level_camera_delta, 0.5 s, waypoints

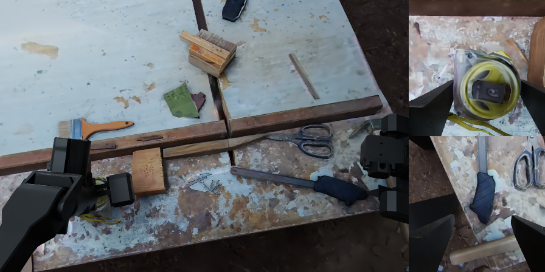R 325 597 179, -17 98 5, 23 -1 97, 63. L -235 682 165, -6 95 30, 98 0 19, 63. Camera 748, 0 91 40, 100 0 0

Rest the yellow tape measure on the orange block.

R500500500500500500501 L595487558500502499459
